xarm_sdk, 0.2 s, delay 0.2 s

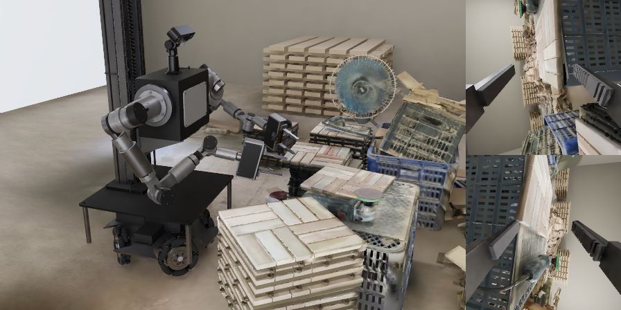R 512 78 471, 91 34 -24, 23 7 97, 65. L 507 343 475, 83 -50 -25, -21 13 -97, 69. Base. Camera 902 -1626 1153, -31 89 -34, 94 33 0
right.set_servo_cartesian([512.0, 78.4, 471.2, 103.7, -0.8, 110.3])
right.set_gripper_position(601)
left.set_servo_cartesian([506.8, 343.0, 474.8, -104.2, 0.4, -121.1])
left.set_gripper_position(639)
base.move(0.0, 0.0, 0.0)

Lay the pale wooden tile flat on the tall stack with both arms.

right.set_servo_cartesian([533.1, 85.0, 434.0, 96.9, -1.9, 117.6])
right.set_gripper_position(557)
left.set_servo_cartesian([506.8, 342.9, 474.9, -104.2, 0.3, -121.1])
left.set_gripper_position(613)
base.move(-0.2, 0.0, 0.0)
